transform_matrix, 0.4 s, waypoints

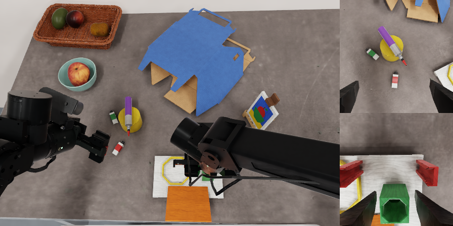R 211 -62 53, 16 -1 -99, -3 -100 0, 43. L 262 205 189, 57 -29 -77, -46 -89 0, 83. Camera -1 1 710, 50 5 -87, 0 -100 -5
right matrix: 0.986 -0.032 0.161 0.211 -0.031 -0.999 -0.006 -0.062 0.161 0.001 -0.987 0.053; gripper: 0.043
left matrix: 0.684 -0.458 0.568 0.262 -0.356 -0.889 -0.289 0.205 0.637 -0.004 -0.771 0.189; gripper: 0.083

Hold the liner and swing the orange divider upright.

right matrix: 0.998 -0.025 0.060 0.208 -0.025 -1.000 -0.015 -0.061 0.061 0.014 -0.998 0.093; gripper: 0.044
left matrix: 0.498 -0.706 0.503 0.215 -0.601 -0.700 -0.386 0.156 0.625 -0.110 -0.773 0.174; gripper: 0.047
